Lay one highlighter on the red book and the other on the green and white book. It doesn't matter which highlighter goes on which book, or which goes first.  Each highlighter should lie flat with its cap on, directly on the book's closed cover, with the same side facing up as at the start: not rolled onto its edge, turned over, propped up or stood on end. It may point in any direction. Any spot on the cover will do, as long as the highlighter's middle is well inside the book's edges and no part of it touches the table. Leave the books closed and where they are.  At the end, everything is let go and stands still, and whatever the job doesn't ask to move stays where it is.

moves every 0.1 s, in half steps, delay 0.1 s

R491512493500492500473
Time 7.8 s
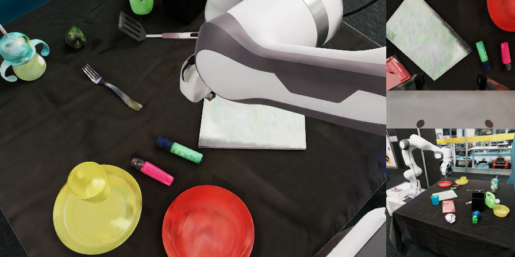C564 R515628338503600498575499567081e589545251

R481524486501484502473
R464546477501478502487
R451562469501474502500
R460552474501480502500
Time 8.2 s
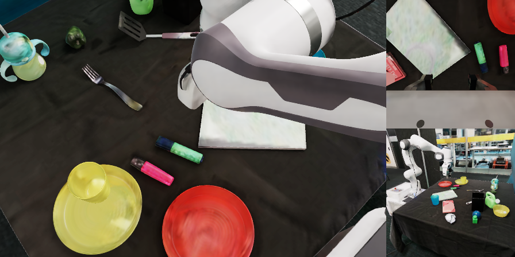C564 R511633335503600499569499572054e588545252

R458556473501482502500
R455556472501482502500
R454558470502480504500
R449564468502480504500
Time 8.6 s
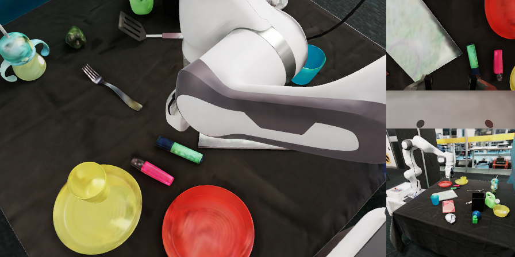C564 R505641331502600499562499578054e584546255

R448568466501480502500
R451566467501480502500
R455566472501480502500
R462560477501482502500
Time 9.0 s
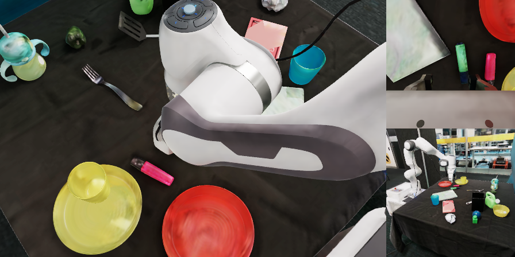C564 R497652325502600499555500584054e579548258

R469552483501484502500
R475544487503486501500
R483528492503488501500
R489524494503488501500
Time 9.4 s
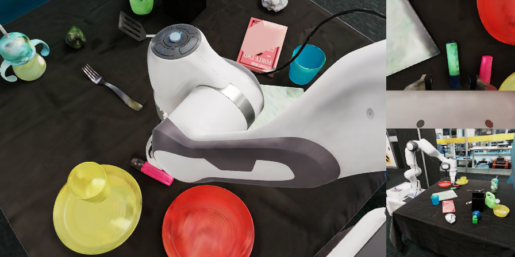C564 R493659323501600498550501587054e575549261

R492520497503488501500
R495520498503488501500
R495520498504488500500
R497522497504488500500
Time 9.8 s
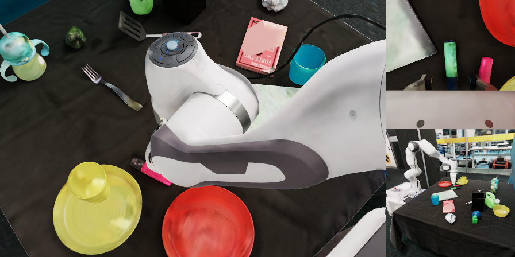C564 R492662322501600498547501588054e574550263

R497522497503490501500
R497520497503490501500
R497514497503492501500
R499508498503494501500
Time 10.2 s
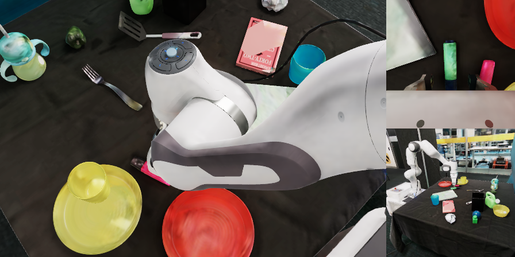C564 R492665322501600498543501590054e572551264

R499504498503494501500
hold
hold
hold
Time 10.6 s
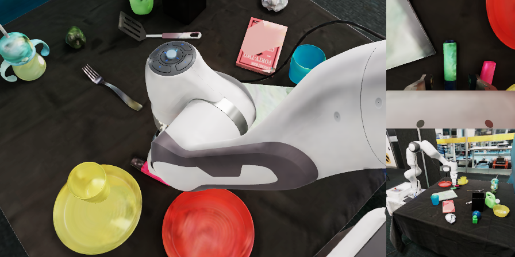C564 R491665322500600499542501591054e572551264

hold
hold
hold
hold
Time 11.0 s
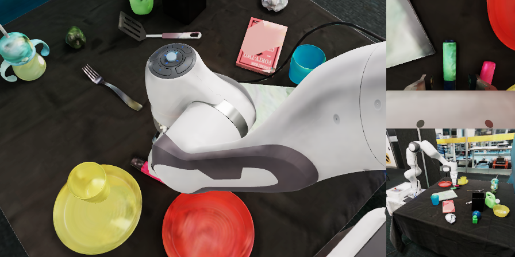C564 R491666322500600499541501591054e572551264

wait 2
R502510499
R502522499
R502522499
R501528502
R499530503
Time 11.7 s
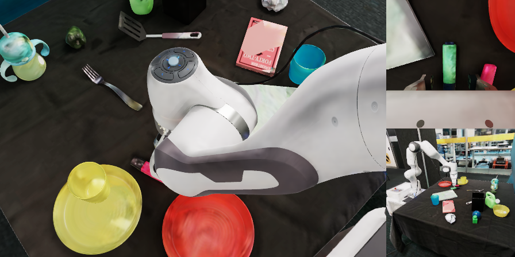C564 R492668321500600500540500592054e571551265

R497530503
R497530503
R498522505
R498520505
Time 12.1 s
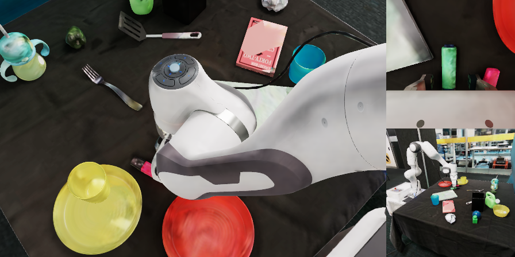C564 R492671321500600500540500592054e570552266

R498520505
R498522505
R498520505
R500516504
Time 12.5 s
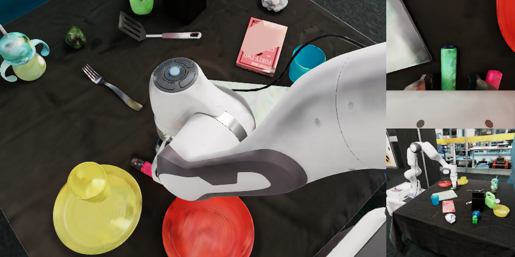C564 R492673321500600500540500592054e569553267

R500512504
R500508504
R500506504
R500506504
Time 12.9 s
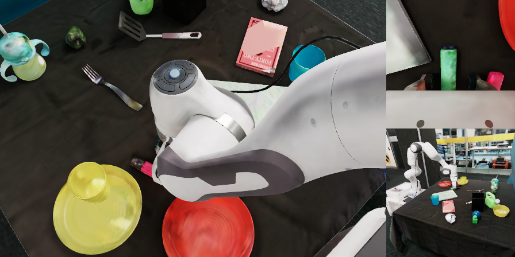C564 R492674321500600500540500592054e569553268

R500506504
R500504504
R498502505
R497500503
R497498503
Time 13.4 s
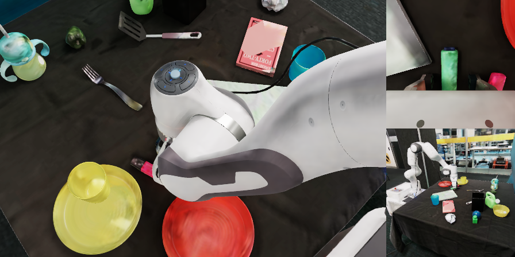C564 R492675321500600500541500591054e568554268

R496498502
R496498502
R496498502
hold
hold
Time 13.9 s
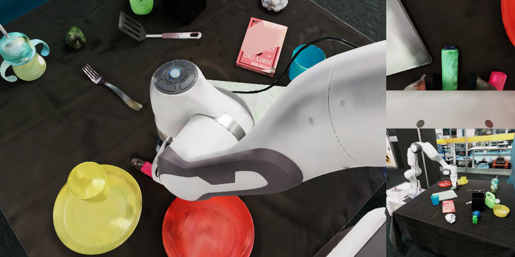C564 R492675322500600500541500591054e568554268

hold
hold
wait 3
R502500499500500500460
R502500499500500500460
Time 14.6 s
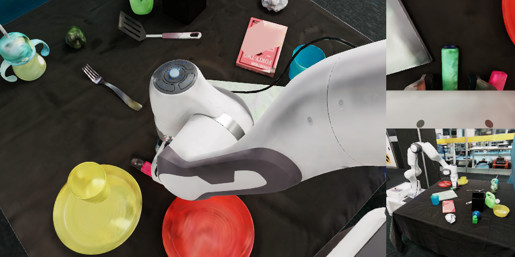C564 R492675322500600500541500591038e568554268

R502500499500500500462
R502500499500500500478
R502500499500500500478
R502500499500500500478
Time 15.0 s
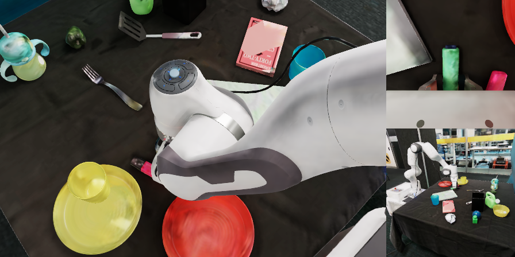C564 R492675322500600500541500591022e568553268

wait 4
R502480499
R502460499
R513430505
R524400511
R550402524
R571416532
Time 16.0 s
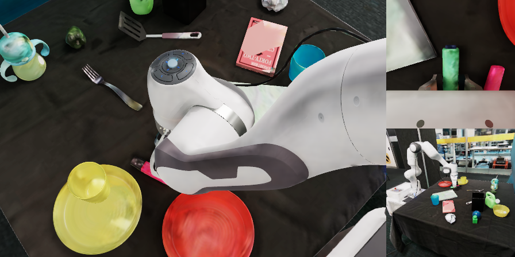C564 R492669324501600500542499591022e571552266

R586438537
R571462522
R572478519
R573486518495498504490
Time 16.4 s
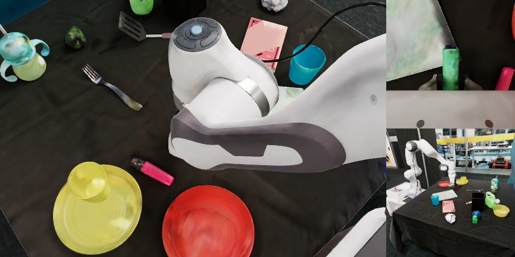C564 R503660332502600502542497591022e577549263

R582488523495498504490
R566486517495498504490
R569488518496498506490
R570490520496498506490
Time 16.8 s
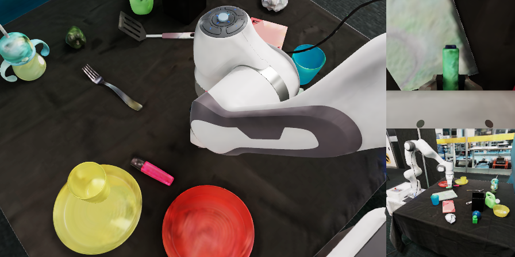C564 R514661338503600501542498591022e580549263

R578492525497498508490
R564492516497498508490
R553506512499498507490
R539516505500498509490
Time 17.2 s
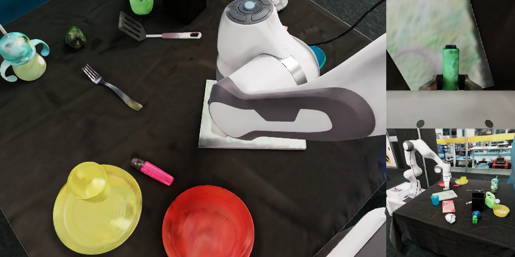C564 R523662343504600500541499591022e581548263

R531524502500498509490
R526526504500498509490
R519522503499500507490
R508522503499500507490
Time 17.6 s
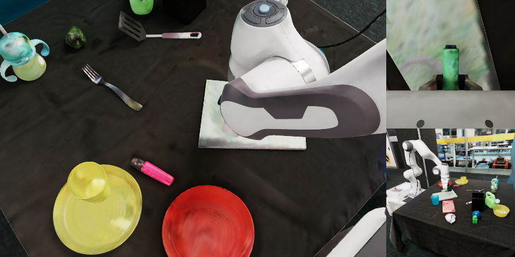C564 R529666344504600500541498591022e582549264

R501524502499498507490
R498524501500498509490
R498524501500498509490
R499524498499498507490
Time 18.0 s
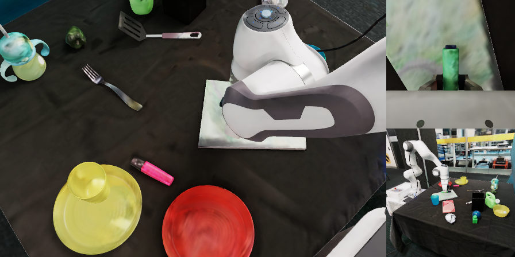C564 R529669345503600500541499591022e581549266

R500522500499498507490
R500520500499500507490
R500514500501500506490
R500508500501500506490
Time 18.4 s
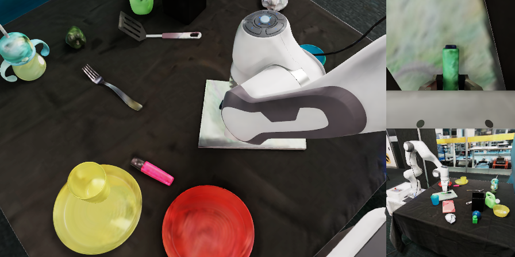C564 R529671345503600500541499591022e580550267

R500504500501500506490
R499502498499500507490
R499500498499500507490
R499500498499500507528
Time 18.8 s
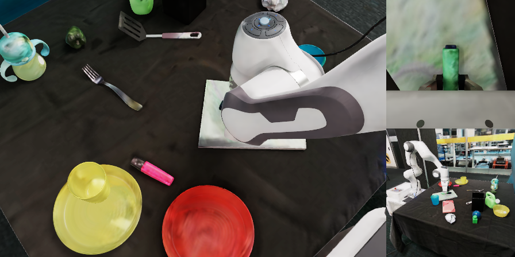C564 R529672345503600500542499591022e580550268

R500500500501498506528
R501500497500498504521
hold
R498498496
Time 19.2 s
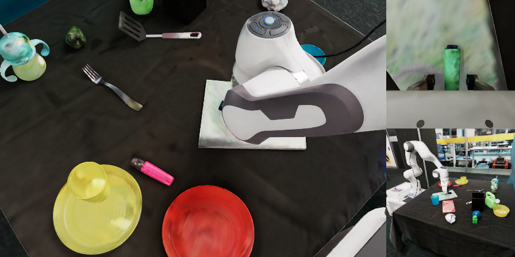C564 R529672345500600500541500591049e580550268

R498498496
R497498497
R499478498
R499460498
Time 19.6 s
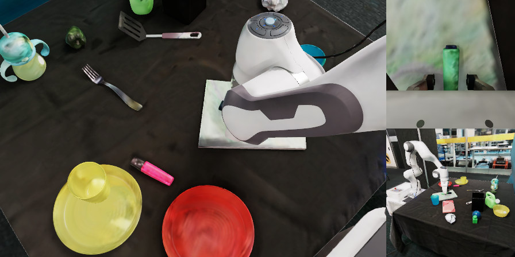C564 R529672345500600499541500591049e580550267

R486434489
R474414476500502500500
R453420457
R437436445499506498500
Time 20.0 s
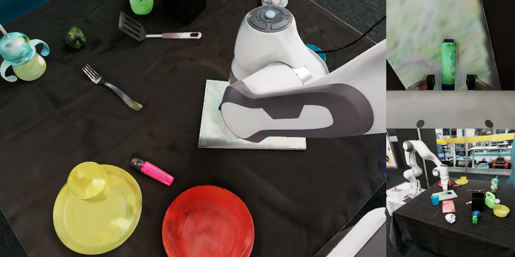C564 R526664343499600501540500592049e582548264

R429456437498508496500
R424474435498508496500
R425486437498508494500
R426488441498506494500
